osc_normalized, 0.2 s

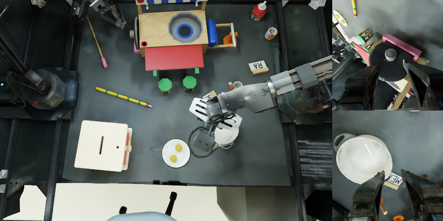R -97 -109 96, 0 1 -100, 41 91 1, 27. L 235 196 127, -52 -54 -66, 77 5 -64, 39. Camera -239 26 818, 22 1 -97, 2 -100 -1

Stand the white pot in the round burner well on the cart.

[0.001, 0.000, -0.008, 0.000, 0.000, 0.000, 0.14, 0.000, 0.000, 0.000, 0.000, 0.000, 0.000, -0.32]
